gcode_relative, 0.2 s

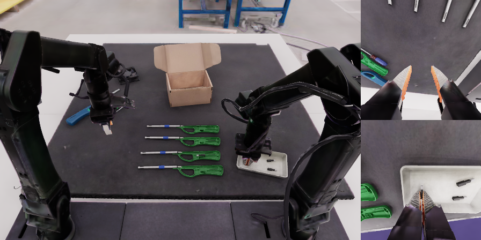R 227 -220 17, -2 0 -100, -22 -97 1, 5. L 311 223 98, -1 0 -100, -98 -17 1, 40. Camera -220 -7 623, 73 0 -69, 0 -100 -1

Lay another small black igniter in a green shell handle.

T1 G91 G1 X-0.4 Y1.6 Z19.5 A-0.1 B0.2 C2.4 S0.0
T2 G91 G1 X0.0 Y0.0 Z0.0 A0.0 B0.0 C0.0 S40.1
